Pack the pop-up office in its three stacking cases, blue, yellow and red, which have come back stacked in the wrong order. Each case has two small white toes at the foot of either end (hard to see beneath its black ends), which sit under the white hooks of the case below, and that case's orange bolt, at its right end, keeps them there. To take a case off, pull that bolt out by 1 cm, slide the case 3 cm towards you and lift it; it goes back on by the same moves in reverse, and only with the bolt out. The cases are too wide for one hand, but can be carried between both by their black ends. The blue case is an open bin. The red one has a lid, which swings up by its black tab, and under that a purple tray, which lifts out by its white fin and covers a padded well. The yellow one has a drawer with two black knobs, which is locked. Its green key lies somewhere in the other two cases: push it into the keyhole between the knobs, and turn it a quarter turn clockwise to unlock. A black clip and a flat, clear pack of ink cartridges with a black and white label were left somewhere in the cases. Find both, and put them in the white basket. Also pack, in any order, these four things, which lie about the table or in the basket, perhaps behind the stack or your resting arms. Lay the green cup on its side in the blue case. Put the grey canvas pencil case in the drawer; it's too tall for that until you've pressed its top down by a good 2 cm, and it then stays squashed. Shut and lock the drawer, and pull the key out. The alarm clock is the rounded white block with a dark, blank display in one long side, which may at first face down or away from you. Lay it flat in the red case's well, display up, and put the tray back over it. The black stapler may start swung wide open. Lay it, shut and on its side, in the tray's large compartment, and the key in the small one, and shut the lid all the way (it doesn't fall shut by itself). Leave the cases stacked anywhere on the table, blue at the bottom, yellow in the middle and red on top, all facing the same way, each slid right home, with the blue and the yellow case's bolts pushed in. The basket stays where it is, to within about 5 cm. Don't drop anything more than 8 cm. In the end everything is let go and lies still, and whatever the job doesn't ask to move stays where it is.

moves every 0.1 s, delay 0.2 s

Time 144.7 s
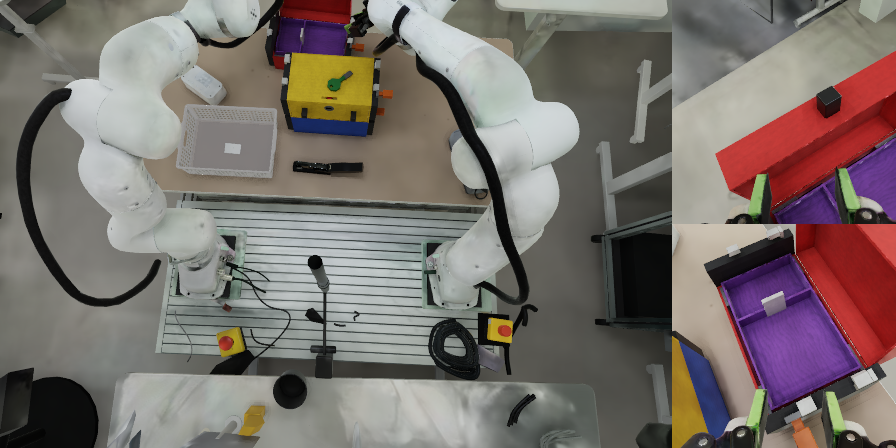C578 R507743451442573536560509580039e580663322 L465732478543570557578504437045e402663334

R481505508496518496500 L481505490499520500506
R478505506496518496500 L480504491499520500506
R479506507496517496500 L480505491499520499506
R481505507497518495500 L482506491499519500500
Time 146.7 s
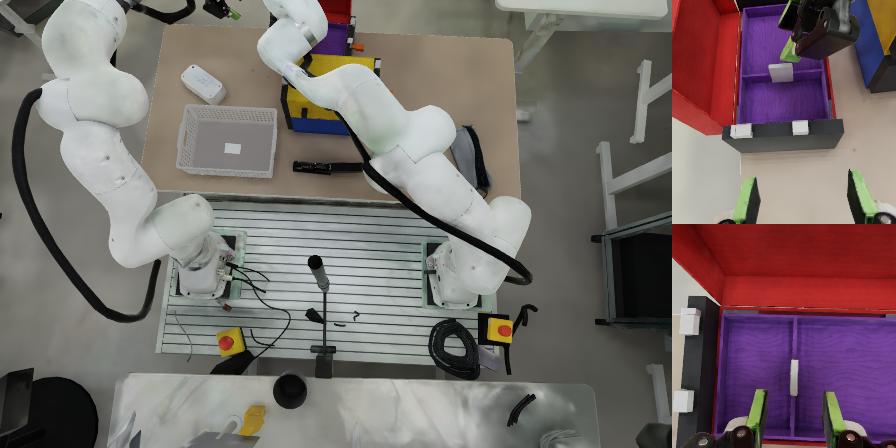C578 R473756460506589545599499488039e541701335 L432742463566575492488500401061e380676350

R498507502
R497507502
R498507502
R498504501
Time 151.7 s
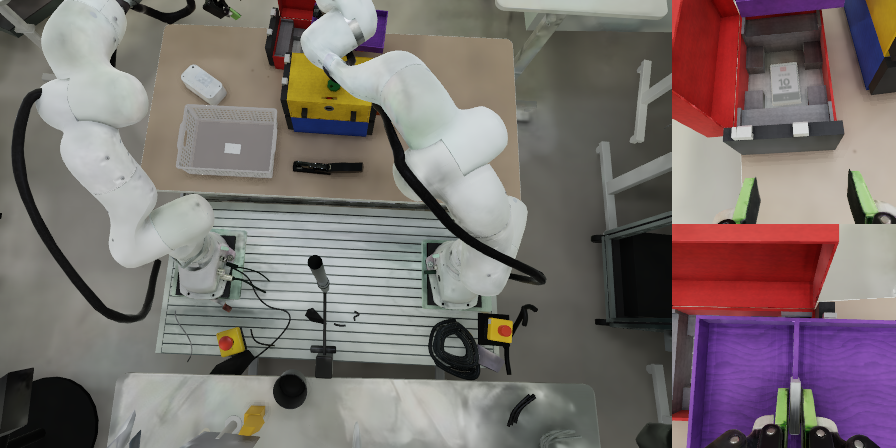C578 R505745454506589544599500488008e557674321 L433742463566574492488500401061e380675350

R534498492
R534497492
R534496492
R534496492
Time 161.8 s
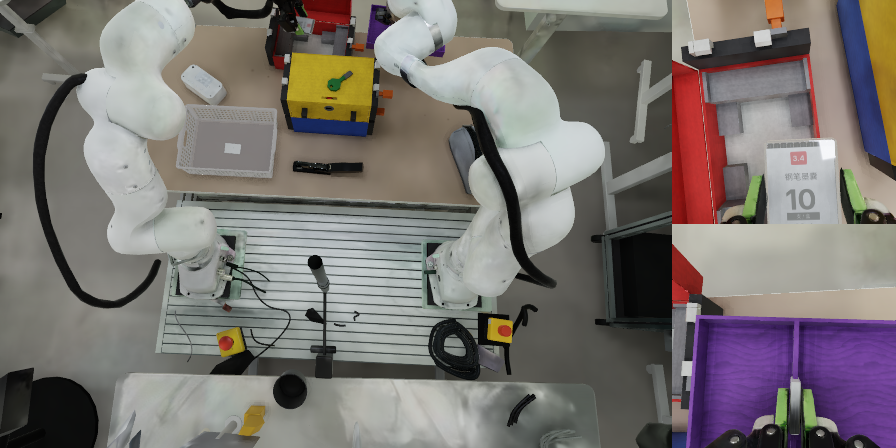C578 R544737445505589545599500488008e587657310 L476740448536593493481500402051e402669344

L483484465500505500490
L485490467500504500490
L487495471500504499490
L486497470500504499490
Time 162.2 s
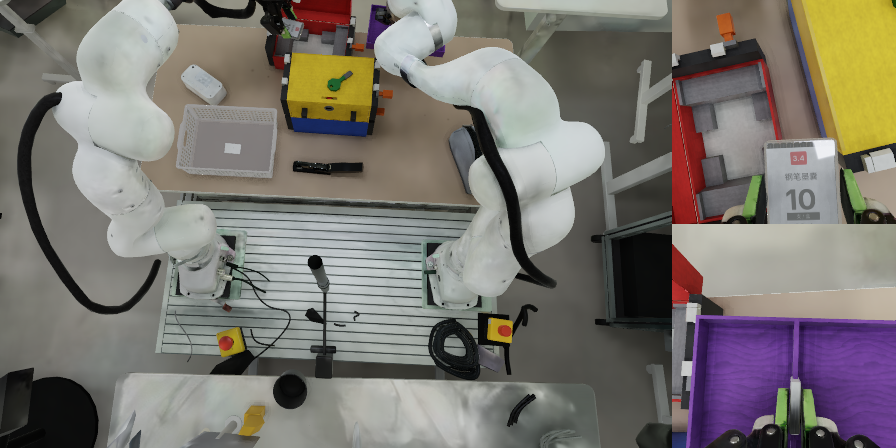C578 R544737445505589545599500488008e587657310 L469731436535593491474500403051e401662331

L485499468500503500490
L484500467500503500490
L490500479
L489499479501503499490
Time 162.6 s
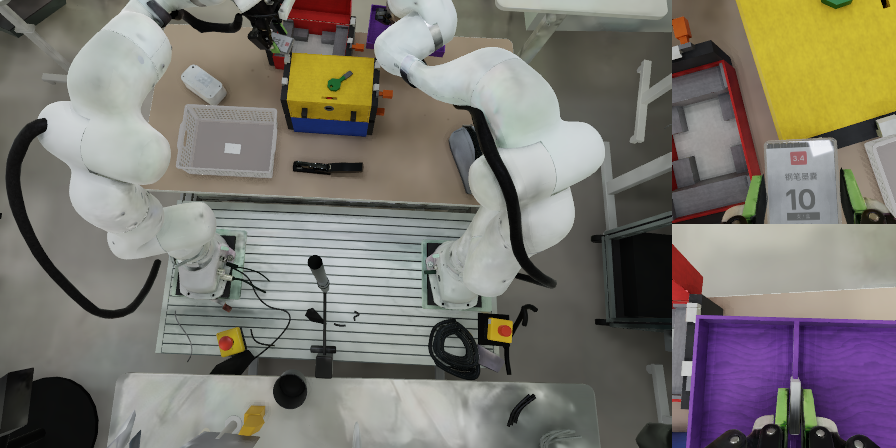C578 R544737445505589545599500488008e587657310 L462730422535593488469499405051e402657317

L488500475501504500490
L484499466500503500490
L490498477
L490501479500502499490
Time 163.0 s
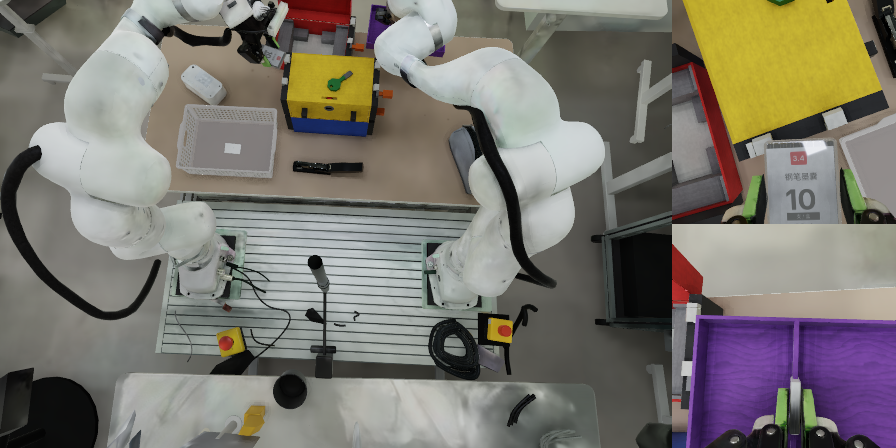C578 R544737445505589545599500488008e587657310 L458730413534593487465500406051e404655307

L487503475500504499490
L484502466501504500490
L491500479
L493506482500503499490
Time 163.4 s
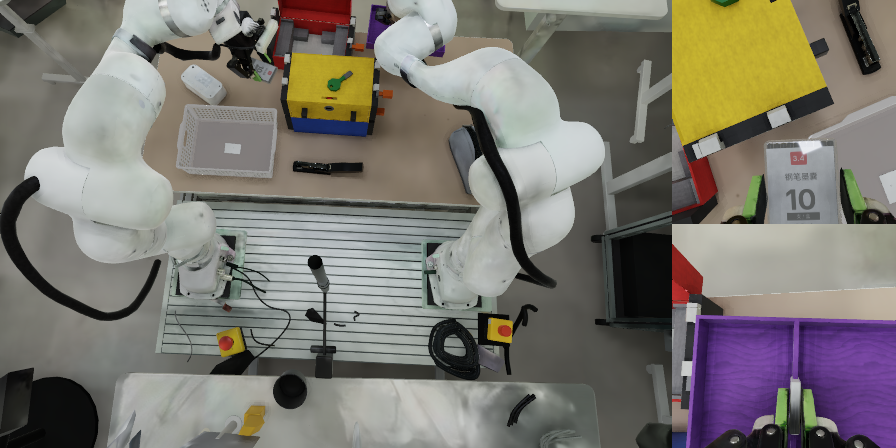C578 R544737445505589545599500488008e587657310 L452731402534593485462499408051e405654297

L490513479500504499490
L486514474500504499490
L489517475501503500490
L491522479501504500490
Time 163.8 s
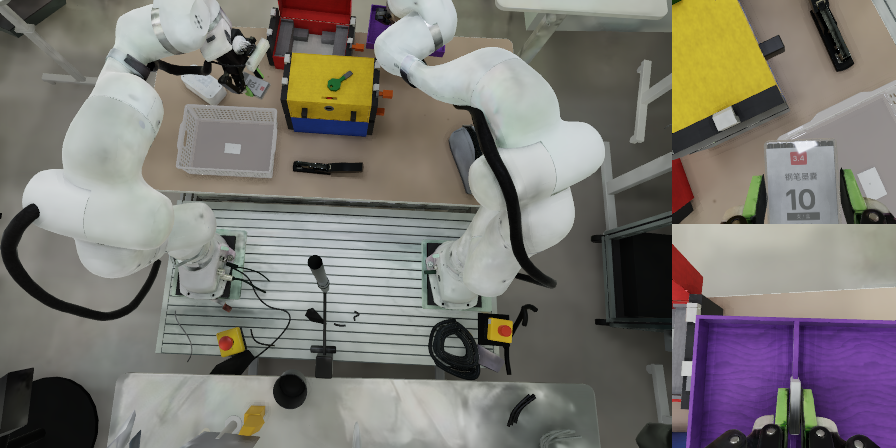C578 R544737445505589545599500488008e587657310 L447734393533593484457499410051e406655288

L490526481501504499490
L492526483501503499490
L493528484500503500490
L493532486501504500490
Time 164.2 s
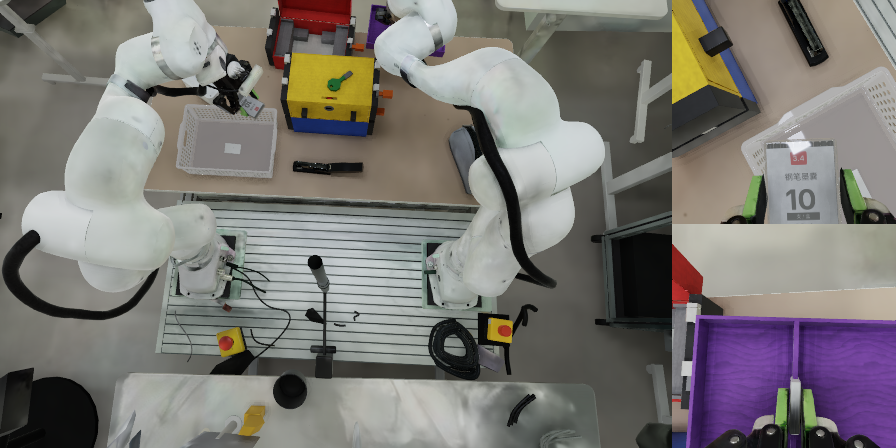C578 R544737445505589545599500488008e587657310 L442745383533593482453500412051e406656280

L496520492
L496518491501502499490
L495523489500503500490
L492533485500504500490
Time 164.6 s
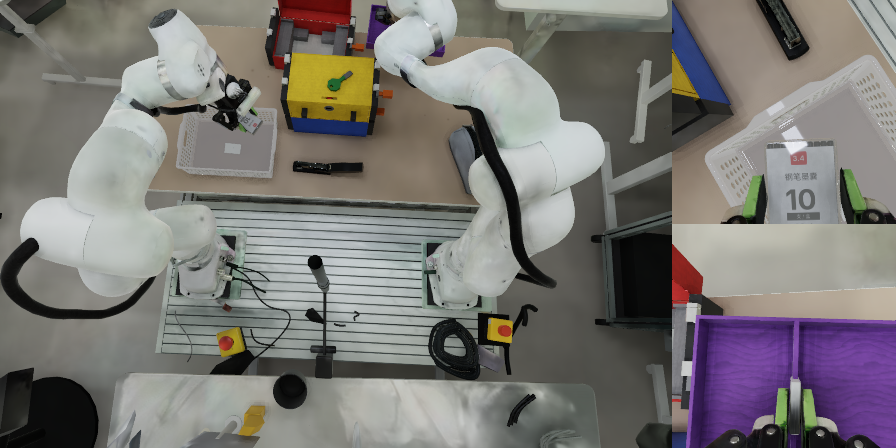C578 R544737445505589545599500488008e587657310 L440755378532593481449500414051e406657277

L496521492
L499519495
L498526496501502499490
L498528496
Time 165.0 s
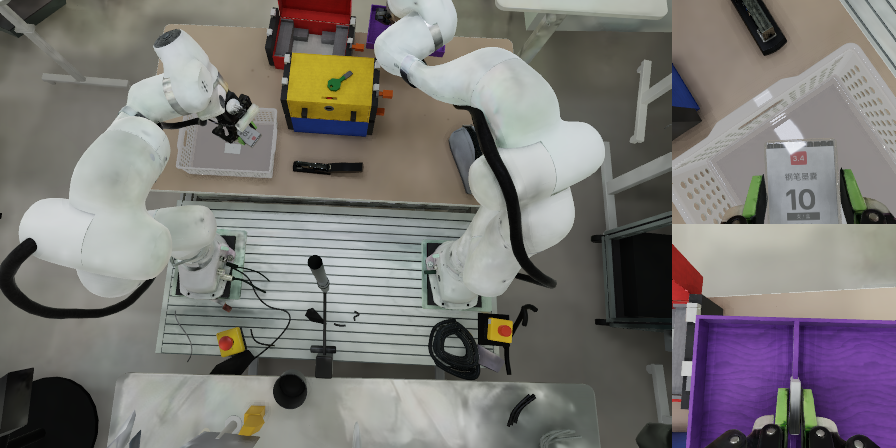C578 R544737445505589545599500488008e587657310 L437765374531593480446499416051e405656277

L500528500
L502527503
L501535502
L501534502
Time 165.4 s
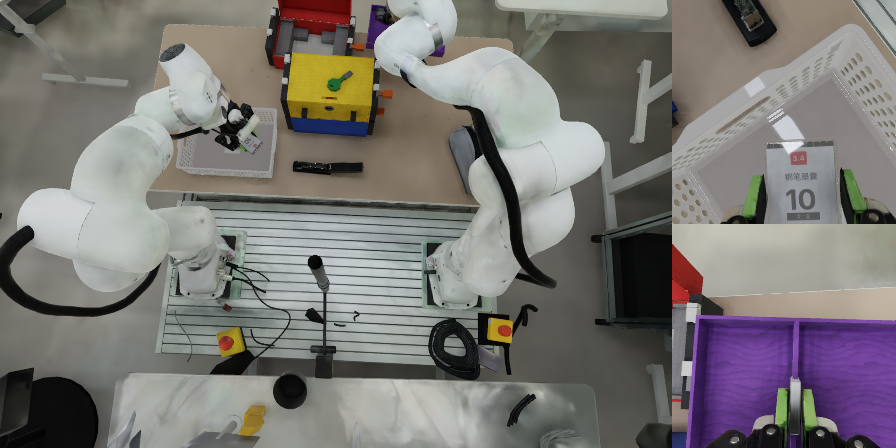C578 R544737445505589545599500488008e587657310 L436776372531593480445500416051e405655281

L502521502
L502514502
L502505502
L502502502
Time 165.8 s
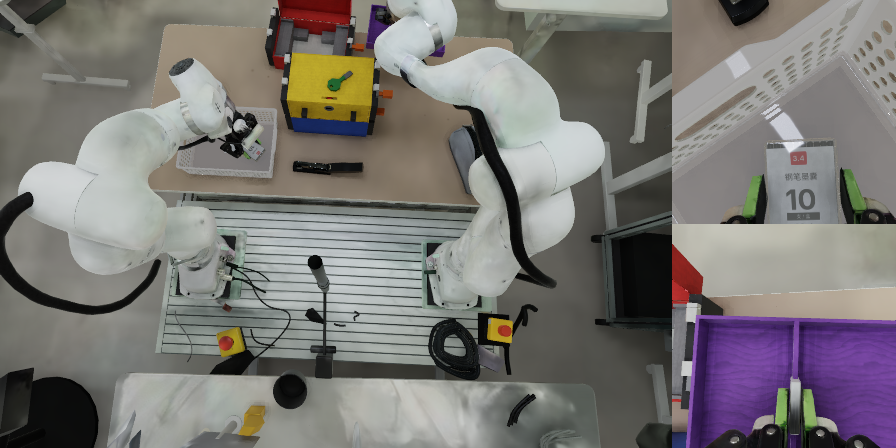C578 R544737445505589545599500488008e587657310 L436788372531593480445500416051e404654291

L502499502
L501499502
L501499502500500500516
L501499501500500500516
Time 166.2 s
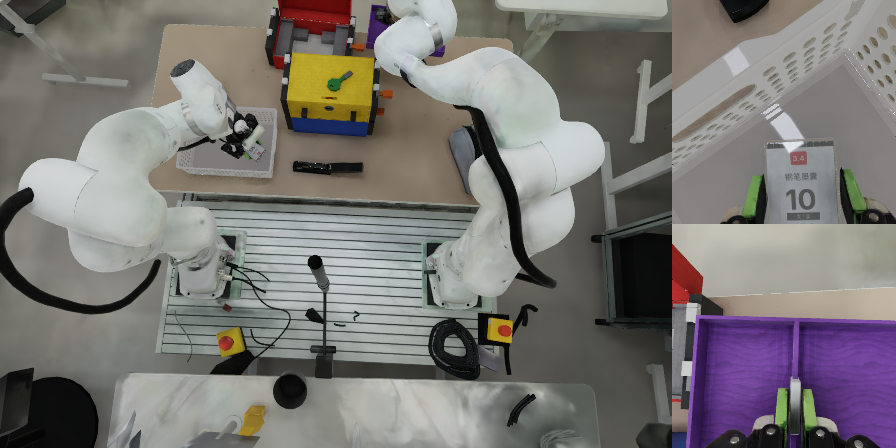C578 R544737445505589545599500488008e587657310 L436788372531593480445500416051e404654292

L501500501500500500516
L500500500500500500510
L500495501
L500489501
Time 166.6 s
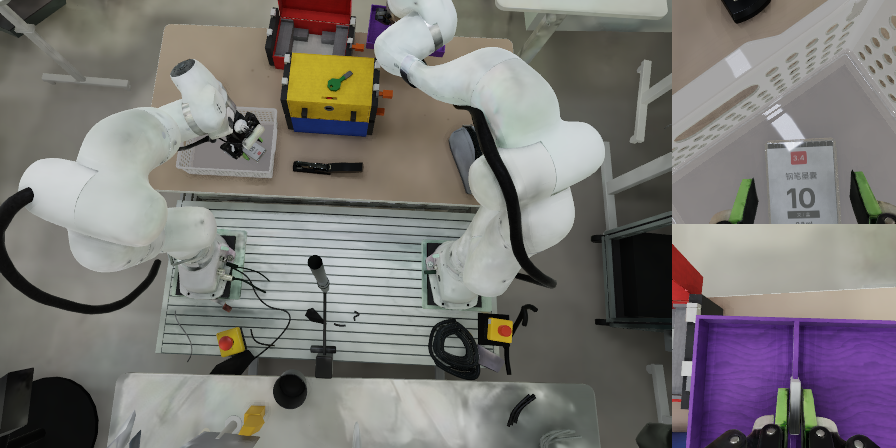C578 R544737445505589545599500488008e587657310 L437788372531593480445500417067e404654291

L500473499
L499462498
L499453498
L499452499
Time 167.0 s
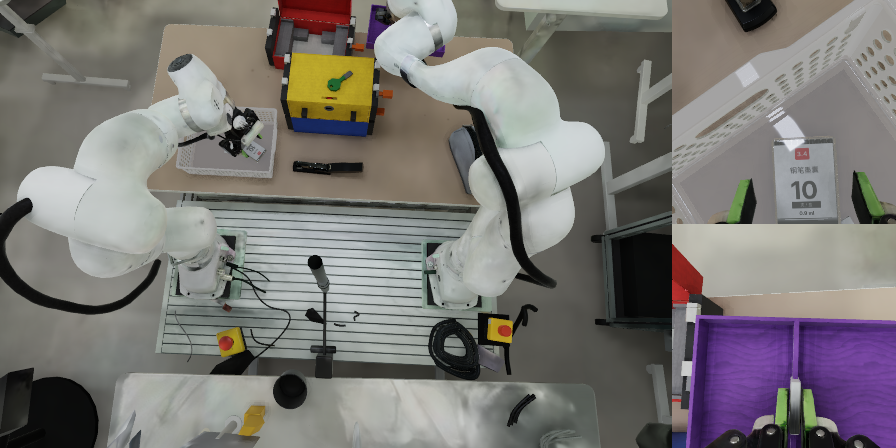C578 R544737445505589545599500488008e587657310 L437779373531593480445501416066e404655286

L499472499
L499491499
L499505499
hold
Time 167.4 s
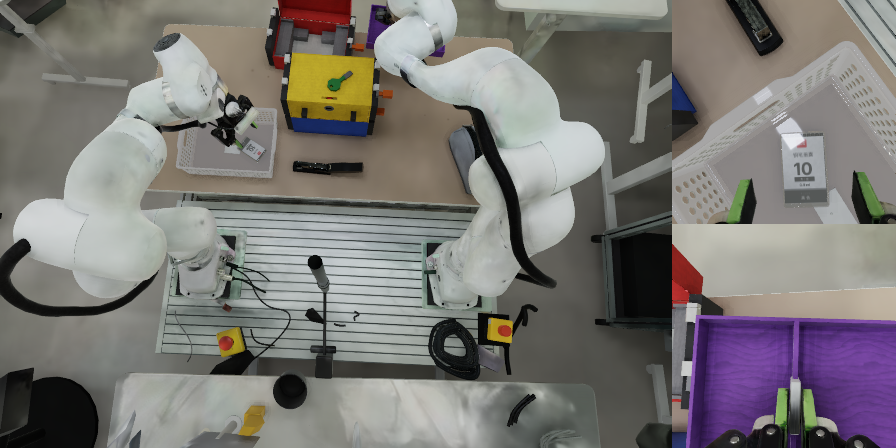C578 R544737445505589545599500488008e587657310 L437767372531593480445500416066e403656277

hold
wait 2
L495498504499500499500
L490496510498501498500
L481493520497501496506
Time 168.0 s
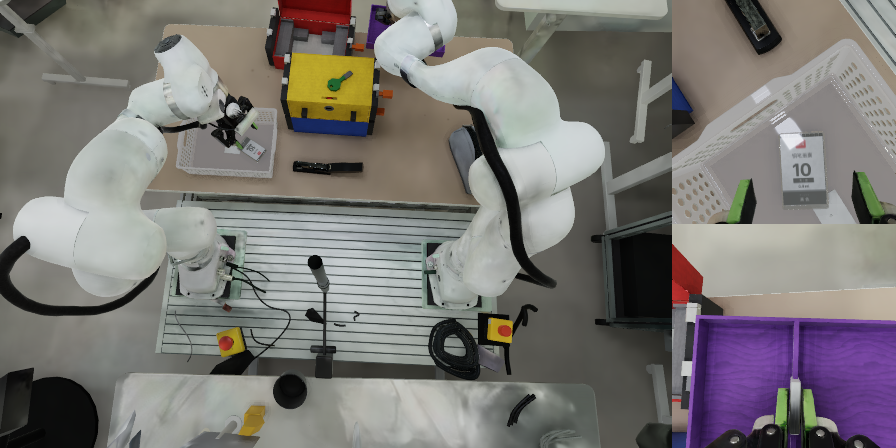C578 R544737445505589545599500488008e587657310 L437767373531593480445500416066e403656278

L477492526496501495506
L477492525496501495500
L479492524496501495500
L479491525497501495500
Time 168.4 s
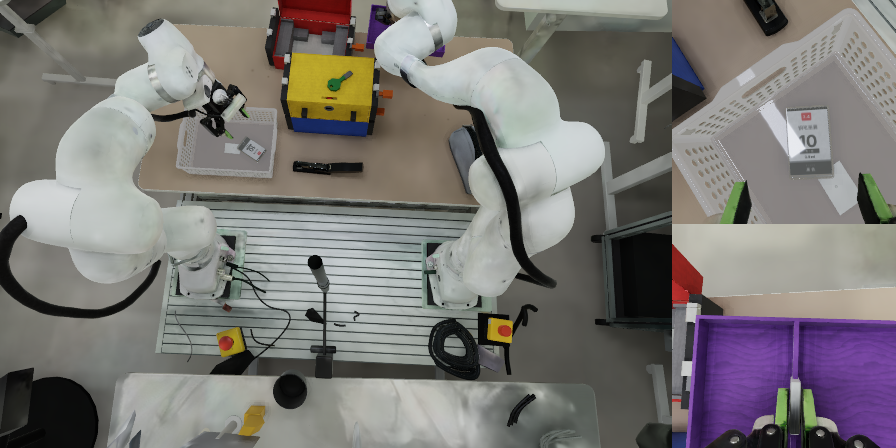C578 R544737445505589545599500488008e587657310 L428764382537589475444500417073e401654289

L475491527496502495500
L484494517497501497500
L485496518497501497507
L482496520498501496507
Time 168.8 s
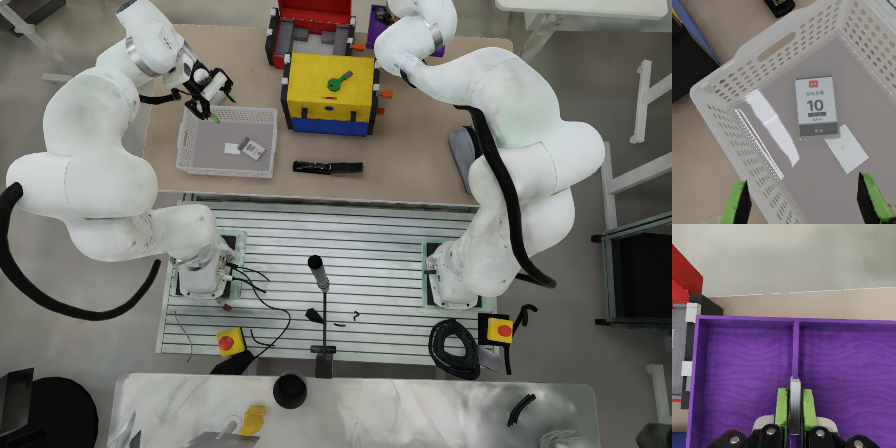C578 R544737445505589545599500488008e587657310 L420761392542585470443499418073e397654302

L473494528496501494506
L483497519497501496500
L486498517497501497500
L483499520497501496500
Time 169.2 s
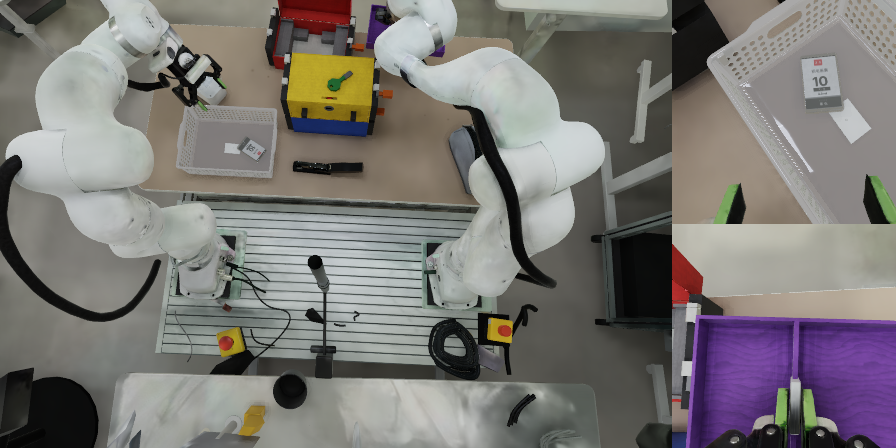C578 R544737445505589545599500488008e587657310 L413759400547582467443500418080e394655313

L473501528496501494500
L482502519497501496500
L487501517498501497500
L483501520497502497500
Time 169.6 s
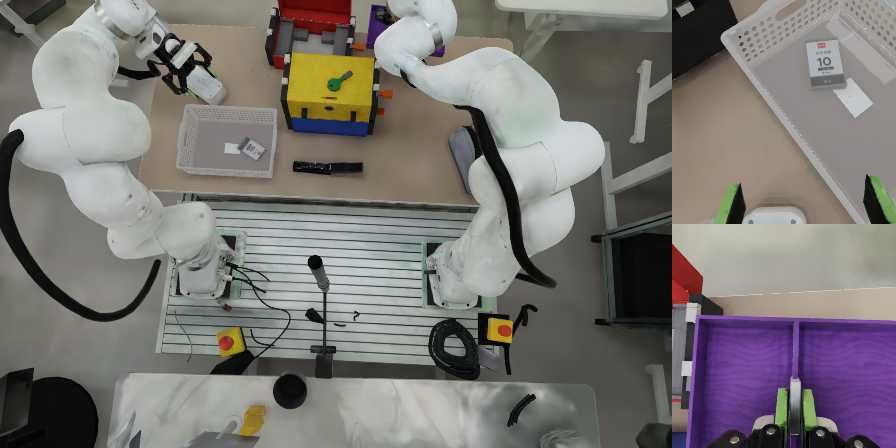C578 R544737445505589545599500488008e587657310 L405760409552577462442500419080e389660327

L473506528496502494500
L482506519497501496500
L486503518498500497500
L484502520497501496500
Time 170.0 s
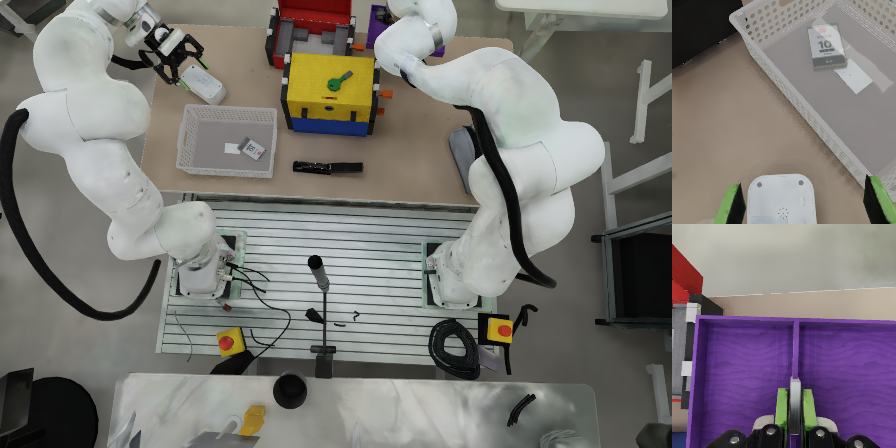C578 R544737445505589545599500488008e587657310 L398762418555572458440500420080e385667339

L475508528495501494500
L482508520497501495500
L487504518498501497500
L487502517498501497500
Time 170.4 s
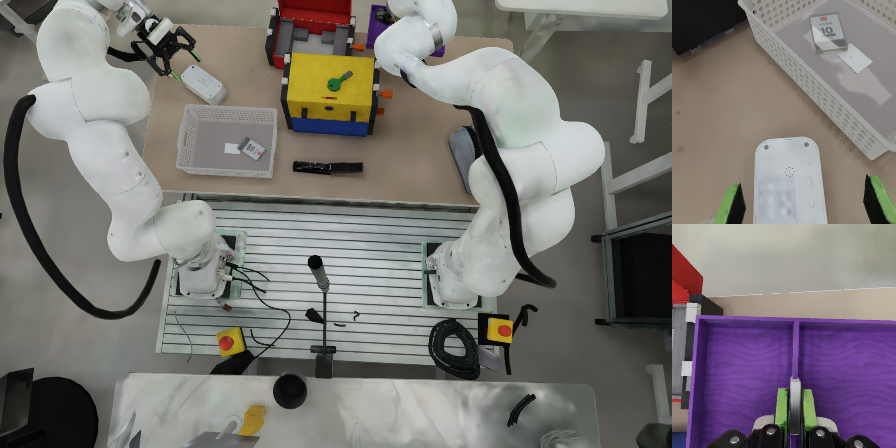C578 R544737445505589545599500488008e587657310 L391765426559567455440500420080e379676350

L482509520497500496500
L485510516497500496500
L496507507e488514507
L503508502e492504500
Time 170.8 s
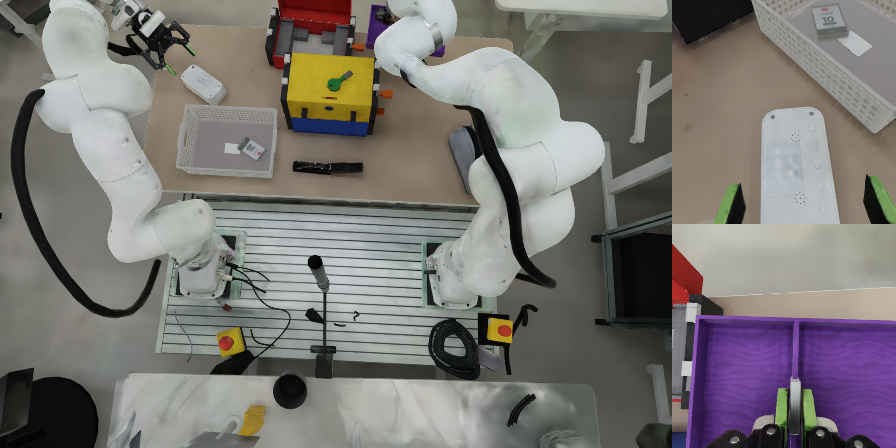C578 R544737445505589545599500488008e587657310 L386767432561563453439500421080e375684357

L503512499
L502510499
L502508500
L502508500
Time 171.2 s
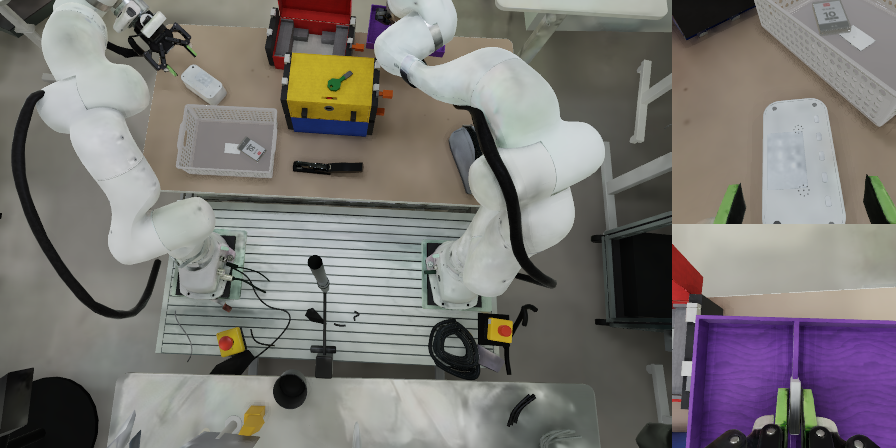C578 R544737445505589545599500488008e587657310 L386770432562562452439499421080e372688359

L501509499
L501508499
L501506500
L500503501
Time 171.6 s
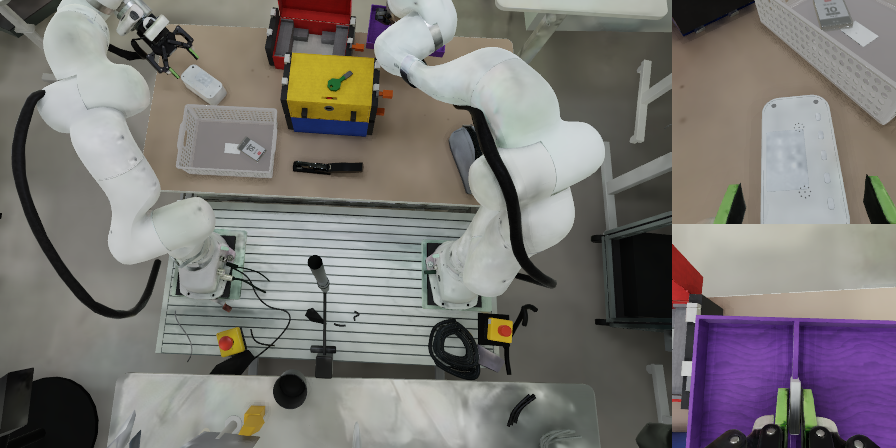C578 R544737445505589545599500488008e587657310 L387772432562562452439499421080e372688359

Le494503500
Le494502500
hold
hold
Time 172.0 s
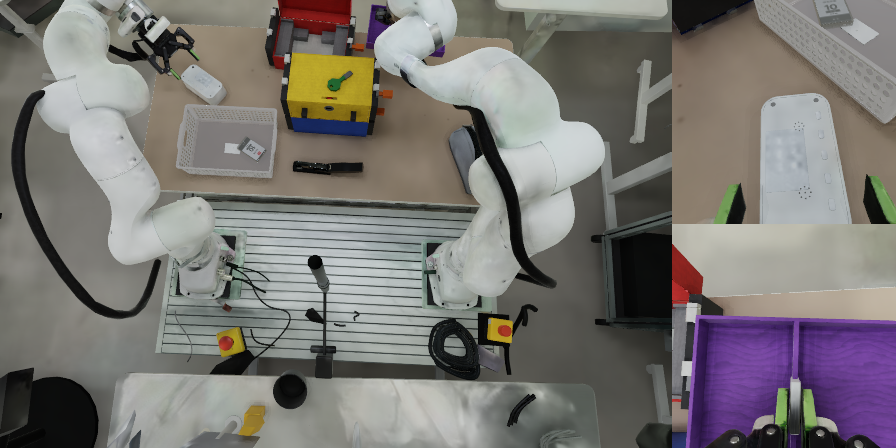C578 R544737445505589545599500488008e587657310 L387773432562562452439500421080e372688359

hold
hold
hold
hold
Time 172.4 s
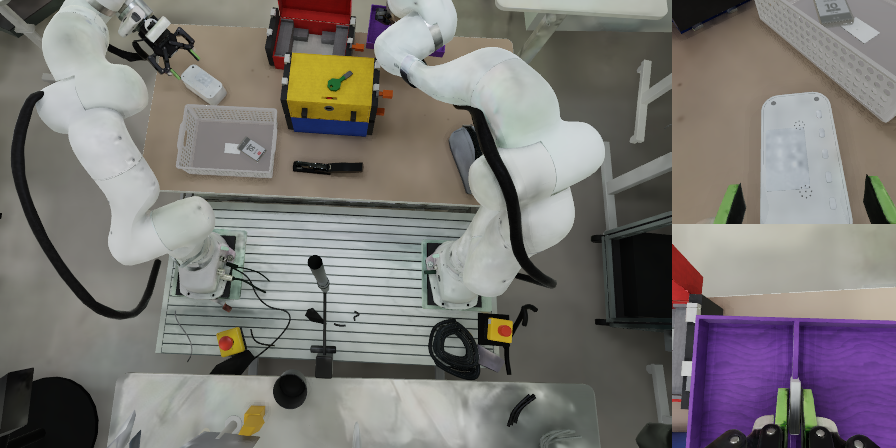C578 R544737445505589545599500488008e587657310 L387774432562562452439499421080e371688359

hold
hold
hold
hold
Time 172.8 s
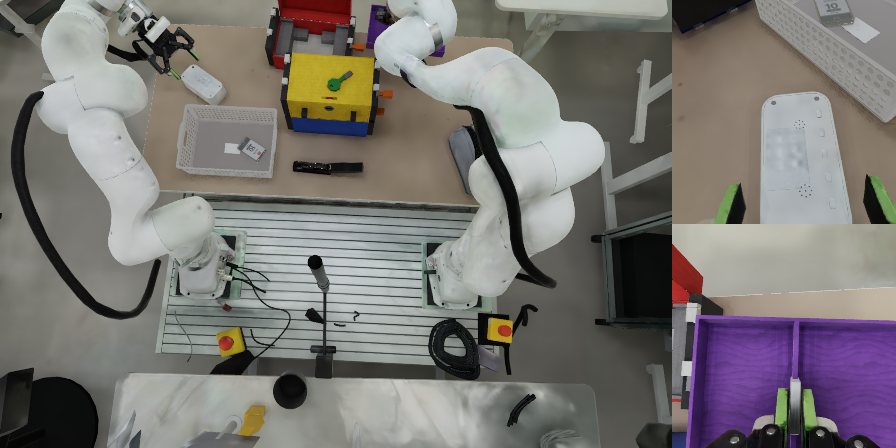C578 R544737445505589545599500488008e587657310 L387774432562562452439500421080e371688359

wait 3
L501504499500499499500
L502508498
L505515497500498498500
L507519496
L509521495
L509521494
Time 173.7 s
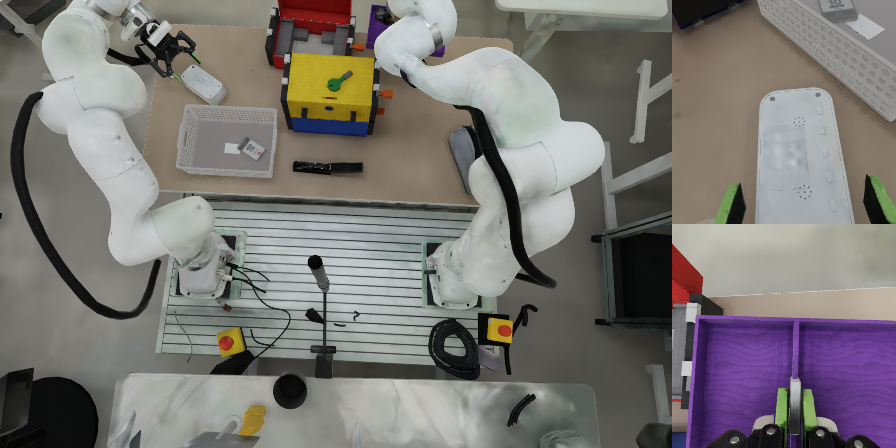C578 R544737445505589545599500488008e587657310 L388778431563561453440500420080e371688359

L507514496
L504507497e495499497
L501501499e493499496
hold
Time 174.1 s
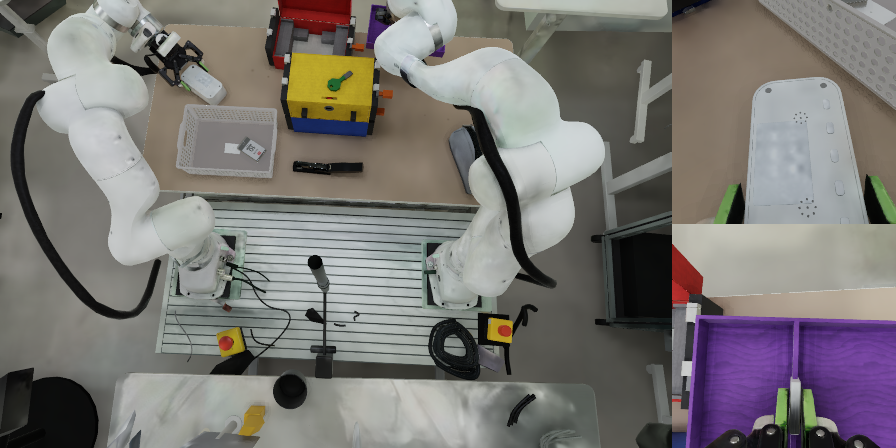C578 R544737445505589545599500488008e587657310 L391785429564561453440500420080e371689359

L500502499500499500460
L501501500500500500460
L501500500500500500460
L500499500500500500460
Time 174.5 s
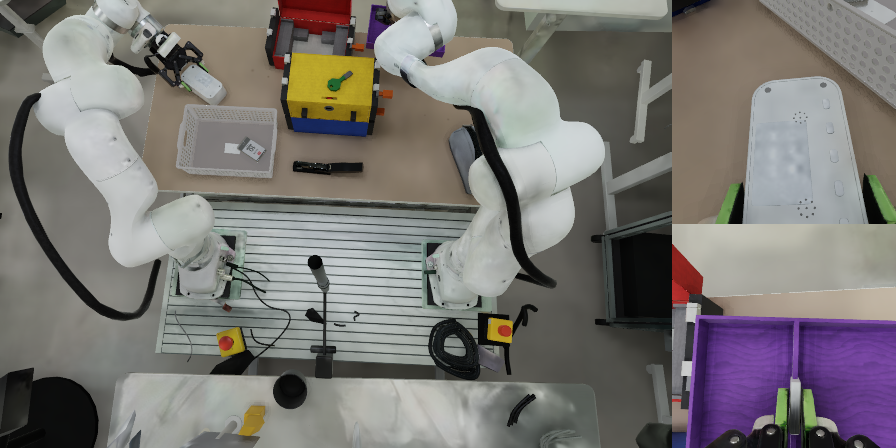C578 R544737445505589545599500488008e587657310 L391785429564561453441500419070e369689358

L500499499500500500460
L500499499500500500460
hold
hold
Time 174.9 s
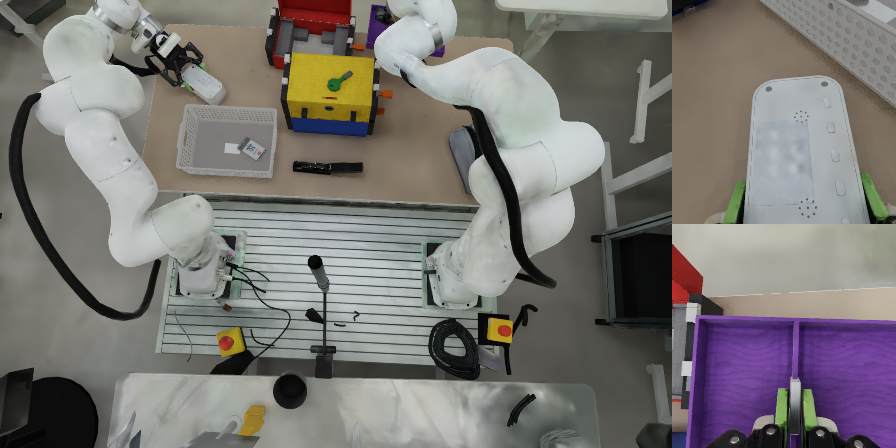C578 R544737445505589545599500488008e587657310 L391785429564561453441500420070e370688358

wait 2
L500497500
L500494500
L500478500
L500464500
L499472501
L499492500
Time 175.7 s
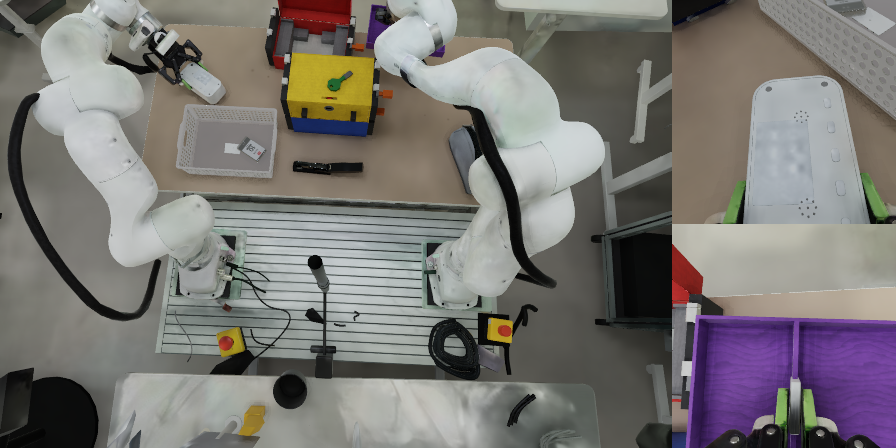C578 R544737445505589545599500488008e587657310 L391780429564561453441501420070e370687357

L501508500
L500504501
L500498502
hold
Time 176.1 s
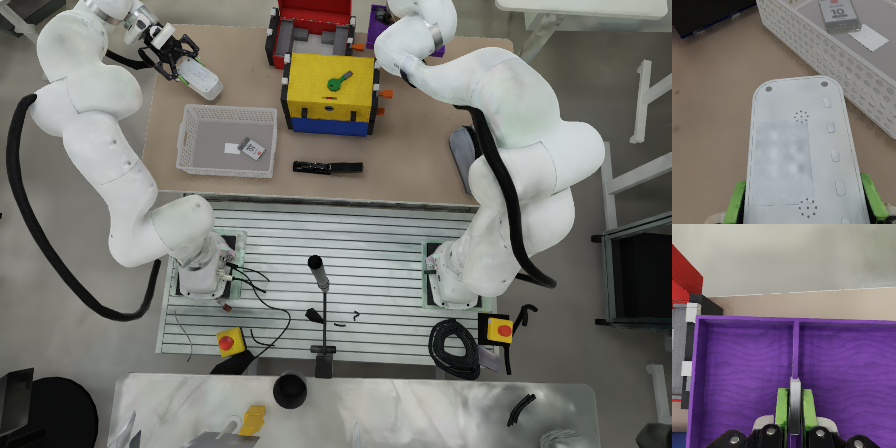C578 R544737445505589545599500488008e587657310 L391776429564561453441501420070e370685356

hold
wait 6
L499500500501499502490
L499499500502499505490
L498497500504498510490
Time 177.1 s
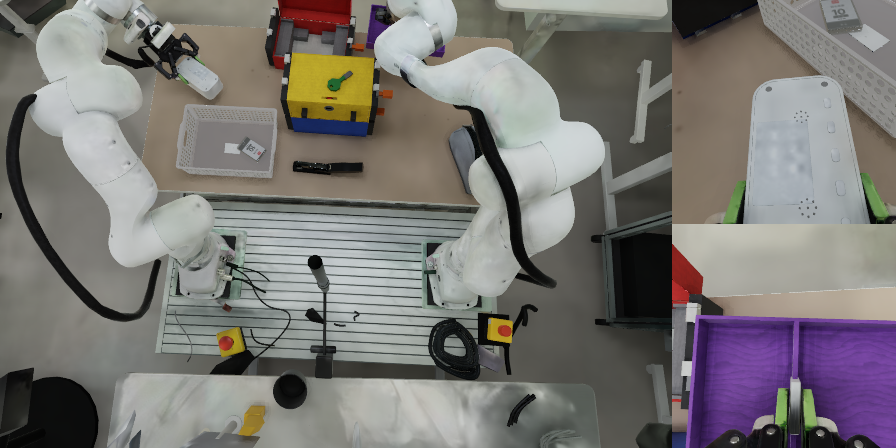C578 R544737445505589545599500488008e587657310 L391775429564561454441500419070e371684355

L498496501505497514490
L497497501506496516490
L497498500506495516490
L496498500506495517490
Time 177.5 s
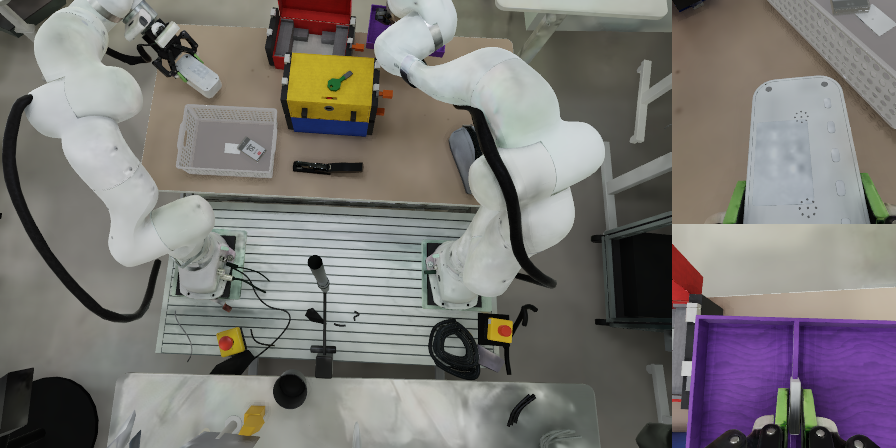C578 R544737445505589545599500488008e587657310 L390774431555573460444497417070e375678350

L496497500507496517490
L496497501507496517490
L496498501507496517490
L495498500506496517490
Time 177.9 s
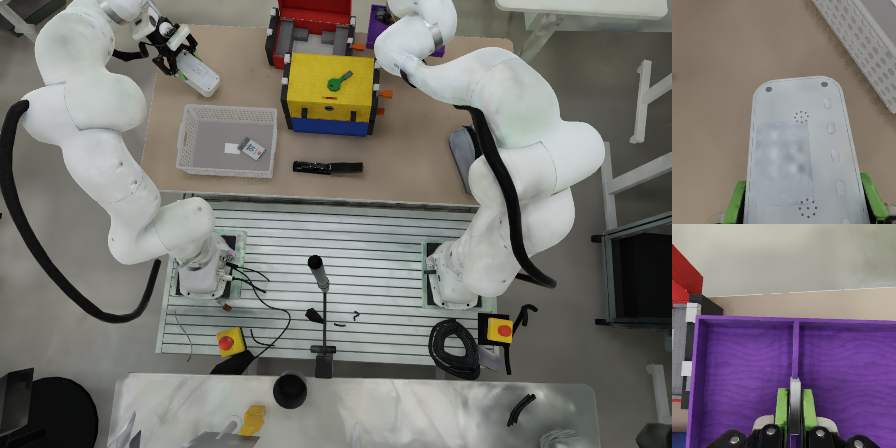C578 R544737445505589545599500488008e587657310 L389772432536589473451493413070e383668341

L496497501506496517490
L495496501506496517490
L494496501507495517490
L495496501507495517490
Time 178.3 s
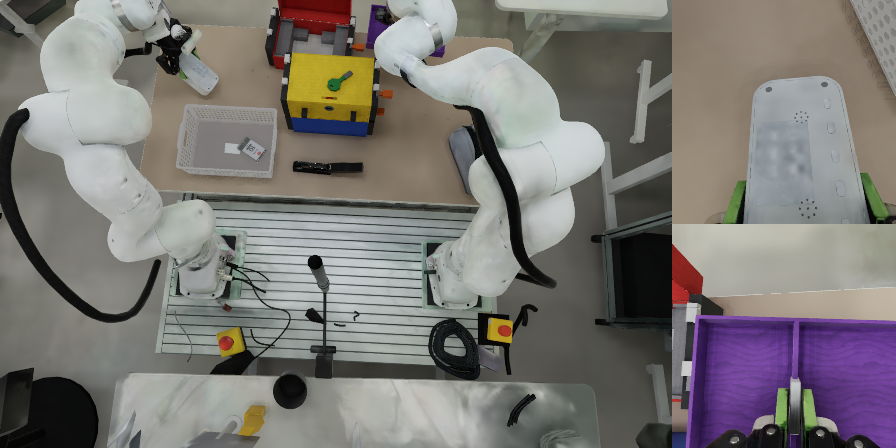C578 R544737445505589545599500488008e587657310 L387771432517597482458490410070e388663333

L495496501507496517490
L495496501506496518490
L494496502507496518490
L494496502507496517490
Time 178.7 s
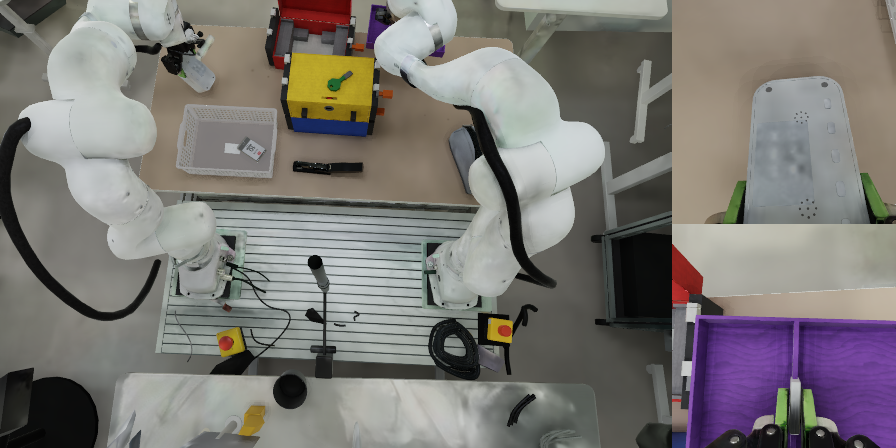C578 R544737445505589545599500488008e587657310 L385769433491599493467491406070e393659326

L495496502507496517490
L495495501506496517490
L496494502507496517490
L495494501507496517490
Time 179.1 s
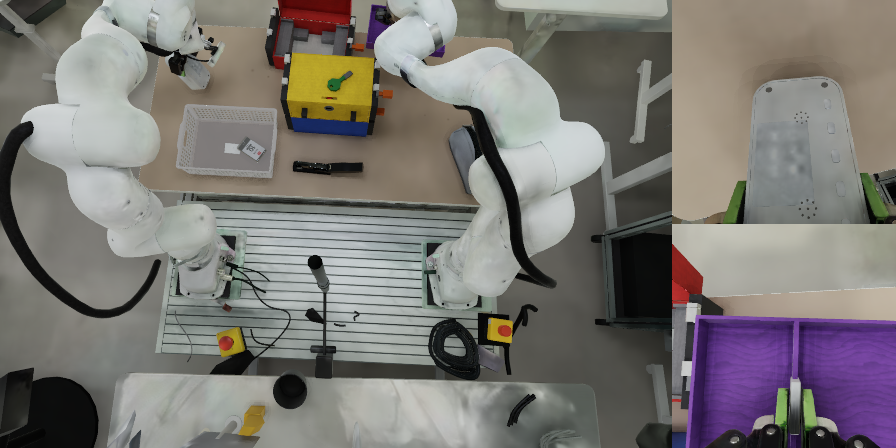C578 R544737445505589545599500488008e587657310 L384767435467594502474493404070e395658323

L494494501507496517490
L495497501506496516490
L496500502505497514490
L497510502503498509490
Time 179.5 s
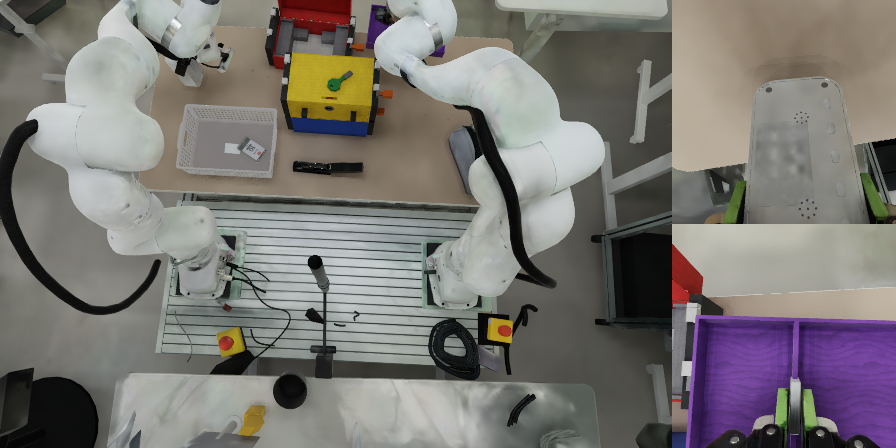C578 R544737445505589545599500488008e587657310 L382765435446584509481498402070e397658324

L499516502501499504490
L498515501
L498511501
L499504501
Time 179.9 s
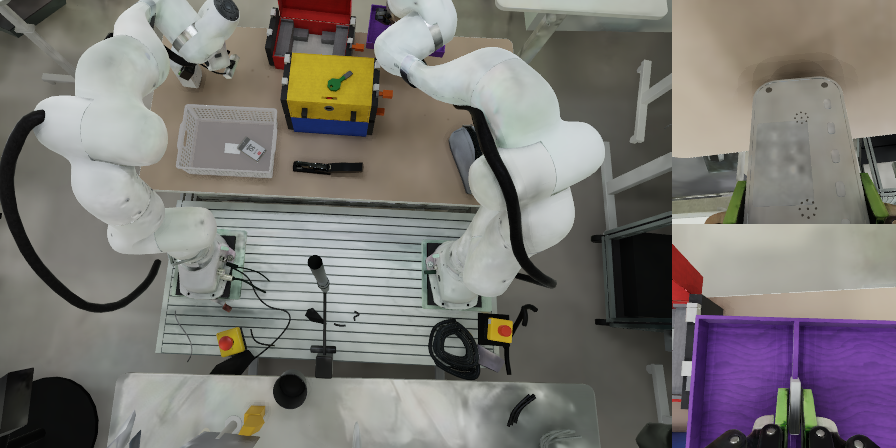C578 R544737445505589545599500488008e587657310 L382770435439579510483499401070e398659327

L500503500
L500502500
L499502500
L500502500500500499514
L500503500500500499513
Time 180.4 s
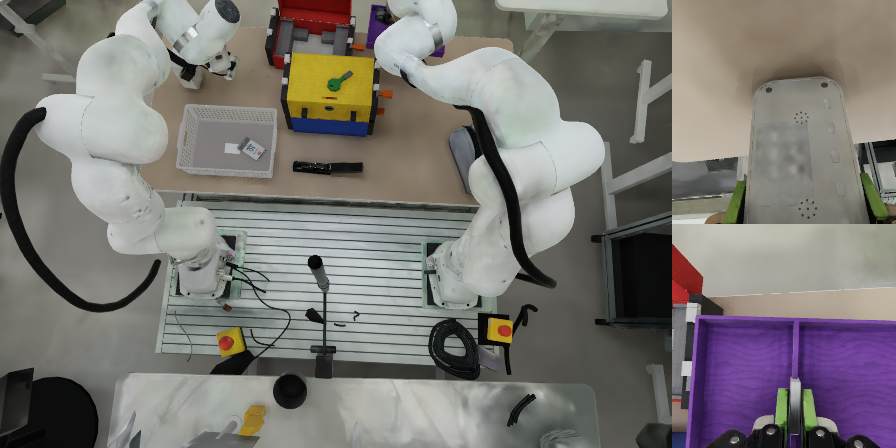C578 R544737445505589545599500488008e587657310 L381771436439579510483500401070e398660328

L500502500500500499513
L499501499500500500507
L502495499
L505493499
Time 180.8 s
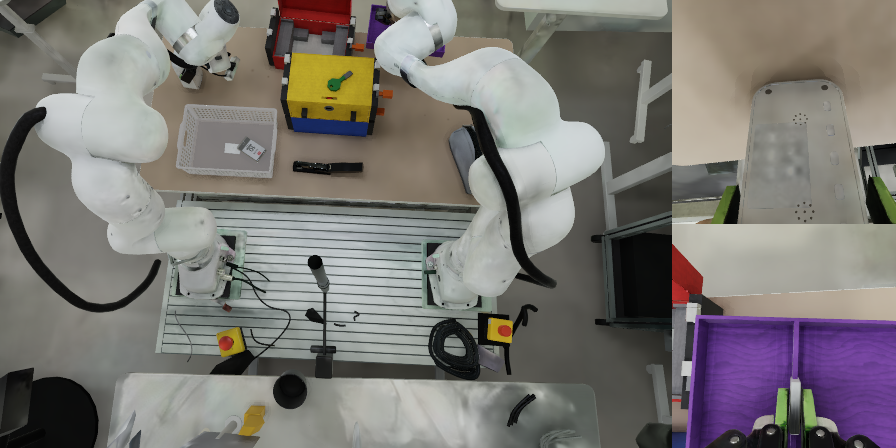C578 R544737445505589545599500488008e587657310 L381772436440579510483500401082e398660328

L510486498
L514481497
L514476497499500496500
L512475497499500492500
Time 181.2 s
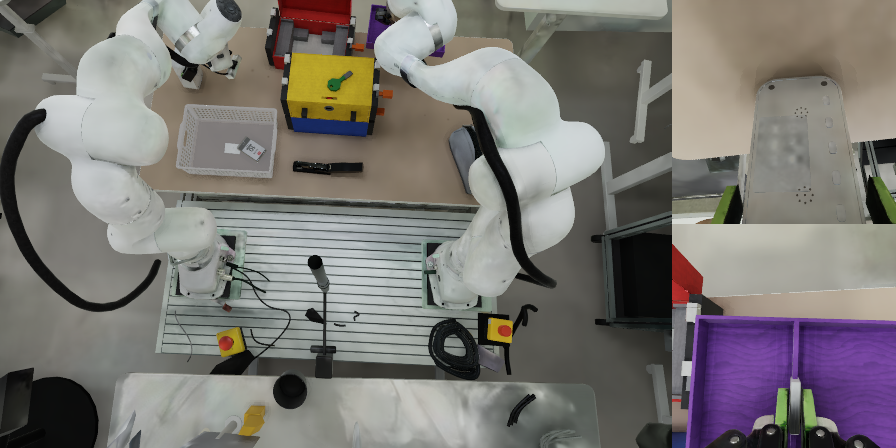C578 R544737445505589545599500488008e587657310 L385767435440579511483500401082e398659325

L505476498498500486500
L502478499497500482500
L497485500497500480500
L494491501497501480500
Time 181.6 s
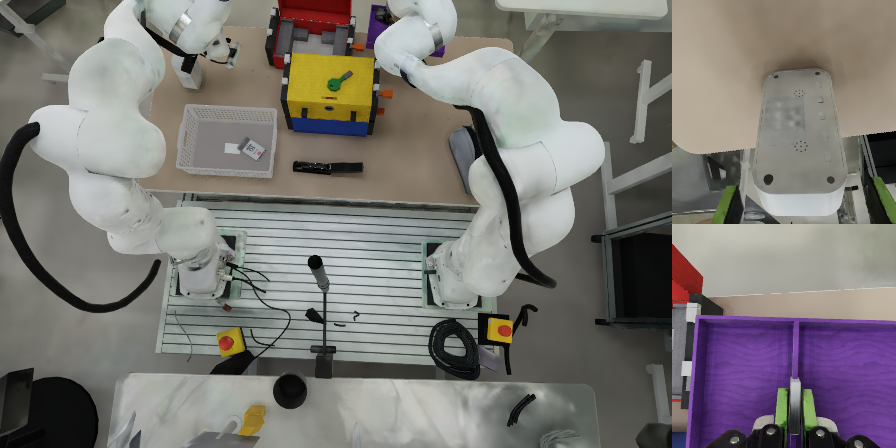C578 R544737445505589545599500488008e587657310 L388758435451587509483500401082e398657320

L493497500497501480500
L491498501498500480500
L491498501498500481500
L492499501497501481500
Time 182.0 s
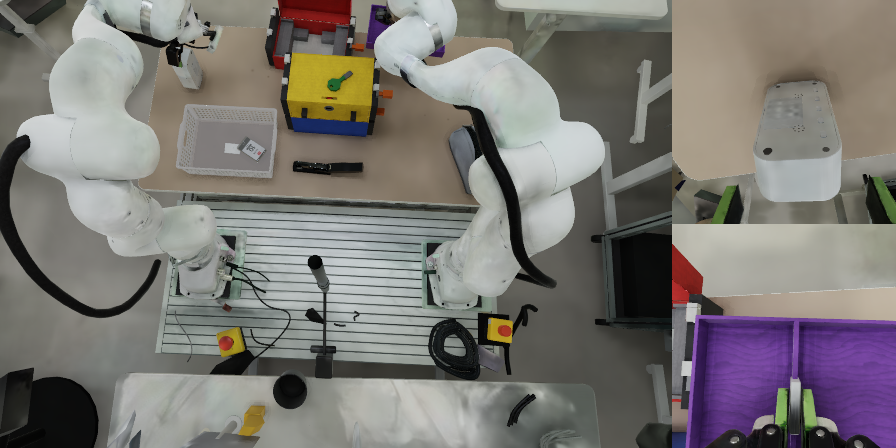C578 R544737445505589545599500488008e587657310 L385755435481598504484500401082e395656318

L492500502497501481500
L491499503497500480500
L491500502498500480500
L491501502498501481500
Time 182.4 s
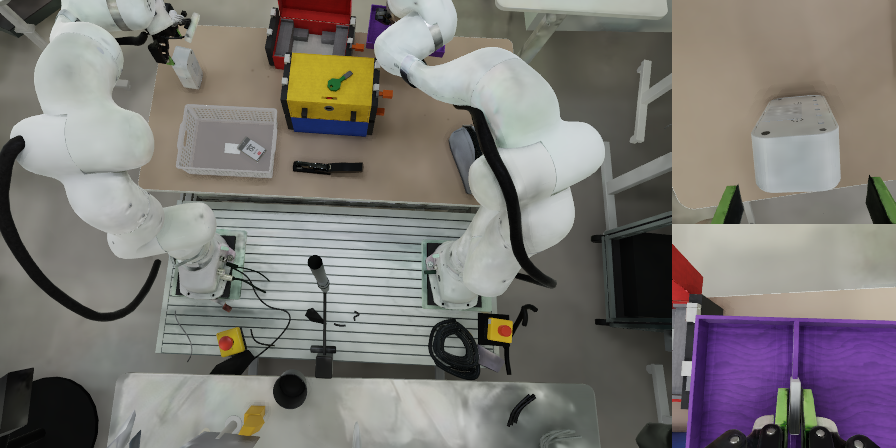C578 R544737445505589545599500488008e587657310 L381755436508600499484500401082e392658321

L492502502498501481500
L492502503497500481500
L491502503497500480500
L491503503498501480500
